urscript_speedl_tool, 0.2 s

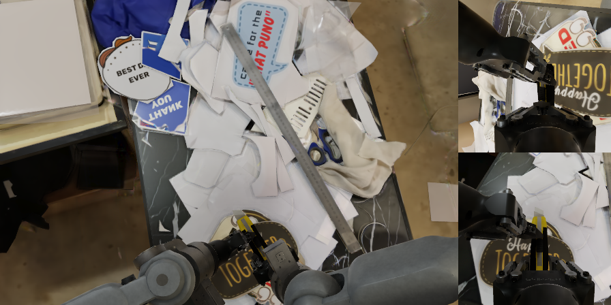R 69 1156 95, -21 91 36, 86 0 52, 32. L 51 1146 127, 55 76 34, -66 64 -39, 0. Camera 1245, 0 97 26, 100 0 0

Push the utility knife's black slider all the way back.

speedl(in_tool([0.000, 0.000, 0.000, 0.00, 0.00, 0.00]), a=5) # right
rq_move(255) # right
speedl(in_tool([0.051, 0.001, 0.001, 0.00, 0.00, 0.00]), a=5) # left
rq_move(255) # left
